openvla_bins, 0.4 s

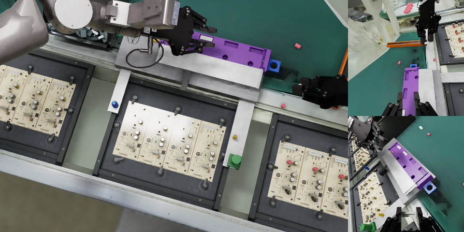R 249 -58 778, -77 -21 60, 62 -47 63, 25. L 67 -150 767, 91 12 39, -14 99 3, 19. Camera 854, -2 -22 -98

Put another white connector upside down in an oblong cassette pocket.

113 117 114 112 78 146 67 139 136 115 134 168 116 73
